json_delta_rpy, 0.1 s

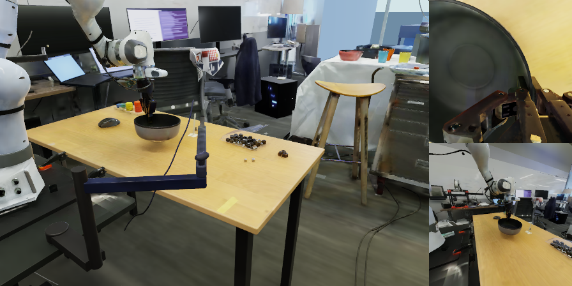R 528 -7 89, -8 -12 -99, 37 92 -14, 6. Camera -316 -940 501, 75 53 -39, 58 -81 0

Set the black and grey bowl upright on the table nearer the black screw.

{"arm": {"position": {"x": 0.1, "y": -0.4, "z": -5.4}, "rotation": {"roll": 0.1, "pitch": 0.0, "yaw": 0.1}, "grip": 0.00}}
